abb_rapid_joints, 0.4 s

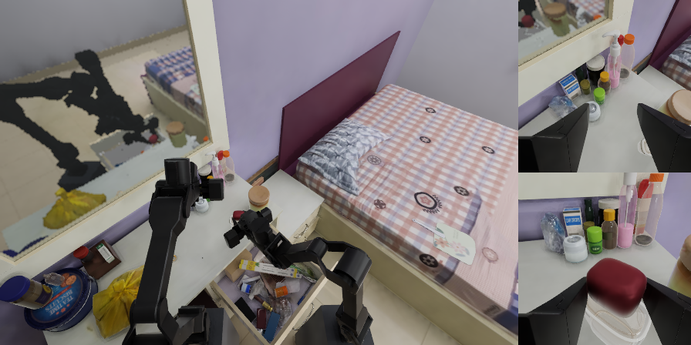R joints 48 108 44 47 12 6, 350 114 98, 77 57 -30, 59 -81 -3, 41. L joints 0 71 75 -44 -1 0, 358 233 289, 77 1 -64, 2 -100 0, 42. Camera -97 46 885, 64 -1 -77, -2 -100 0
T_ROB_R: MoveAbsJ [48.4,108.4,44.1,46.7,11.6,5.5], vmax, fine, tool0;
T_ROB_R: g_MoveTo 41.1;
T_ROB_L: MoveAbsJ [-0.1,70.8,75.2,-43.9,-0.8,-0.3], vmax, fine, tool0;
T_ROB_L: g_MoveTo 42.1;

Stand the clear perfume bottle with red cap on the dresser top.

T_ROB_R: MoveAbsJ [48.4,108.3,44.0,46.7,11.6,5.6], vmax, fine, tool0;
T_ROB_R: g_MoveTo 67.1;
T_ROB_L: g_MoveTo 42.0;
